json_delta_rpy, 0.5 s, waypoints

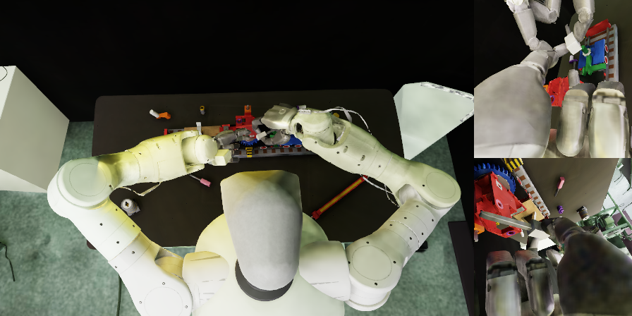R 426 -36 248, -10 42 -90, -92 -38 -7, 11, tips -28 -87 194, -25 -103 195, -15 -76 99, 4 -80 92, 22 -87 79. L 430 5 253, 27 -96 -10, -2 10 -99, 27, tips -34 86 194, -32 120 193, -12 79 97, 5 80 91, 24 86 80. Camera 3 52 1301, 32 -1 -95, -7 -100 -1

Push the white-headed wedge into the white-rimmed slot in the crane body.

{"right": {"position": {"x": 1.1, "y": 3.0, "z": 0.2}, "rotation": {"roll": 0.0, "pitch": 0.0, "yaw": 1.0}, "grip": 0.04, "index": {"index_x": 0.0, "index_y": 0.1, "index_z": 0.0}, "middle": {"middle_x": 0.0, "middle_y": 0.1, "middle_z": 0.1}, "ring": {"ring_x": 0.0, "ring_y": 0.1, "ring_z": 0.1}}, "left": {"position": {"x": -0.3, "y": -1.1, "z": -0.1}, "grip": 0.30, "thumb": {"thumb_x": 0.0, "thumb_y": 0.2, "thumb_z": -0.1}, "index": {"index_x": 0.3, "index_y": -0.8, "index_z": -0.3}, "middle": {"middle_x": 0.0, "middle_y": -0.1, "middle_z": 0.1}}}
